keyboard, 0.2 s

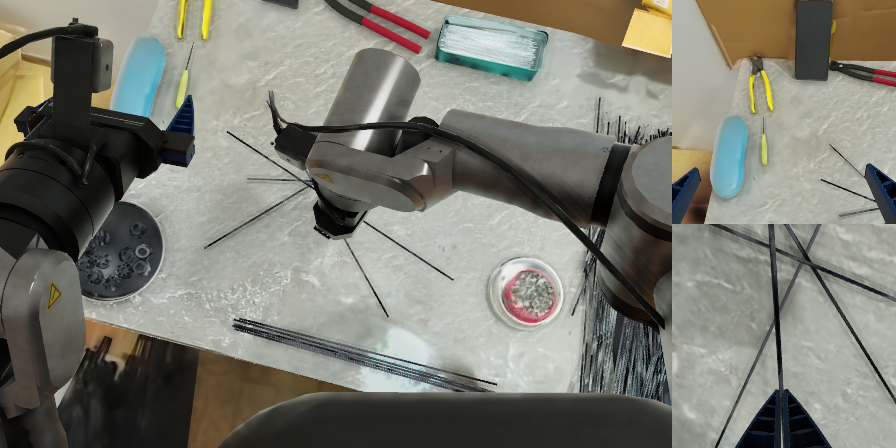R 33 796 230, 0 100 0, 56 0 83, 2. L -201 597 298, 15 54 83, 98 1 -18, 101. Camera 860, 1 96 26, 100 -1 0

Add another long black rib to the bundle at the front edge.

R> d3 s14 q1 x2
